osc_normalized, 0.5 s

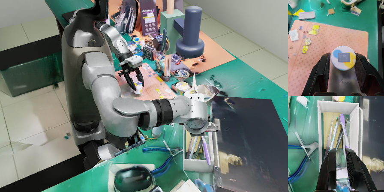R 246 -261 103, 32 33 -89, 89 -42 17, 13. L 165 59 53, 23 -67 -71, -94 -33 1, 33. Camera -66 -723 731, 23 71 -67, 95 -32 -2

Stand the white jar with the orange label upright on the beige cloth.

[0.000, 0.000, 0.000, 0.000, 0.000, 0.000, 0.69, -0.099, 0.098, -0.008, -0.006, 0.002, -0.094, 0.35]
